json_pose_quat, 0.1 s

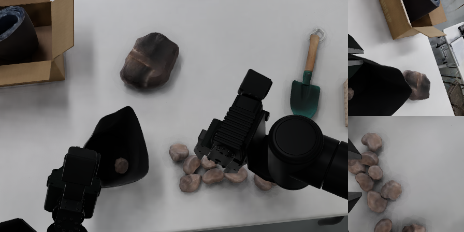R 438 -52 94, 0 9 -100, -49 -87 -8, 47. L 434 197 152, 76 0 -65, -19 -95 -23, 9. Camera 217 37 1031, 31 -1 -95, -4 -100 0
{"right": {"position": [0.438, -0.052, 0.094], "rotation": [0.042, -0.966, 0.255, 0.014], "gripper": 0.047}, "left": {"position": [0.434, 0.197, 0.152], "rotation": [0.066, -0.897, 0.136, -0.415], "gripper": 0.009}}

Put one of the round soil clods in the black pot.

{"right": {"position": [0.441, -0.062, 0.089], "rotation": [0.031, -0.970, 0.239, 0.010], "gripper": 0.049}, "left": {"rotation": [0.066, -0.897, 0.136, -0.414], "gripper": 0.000}}
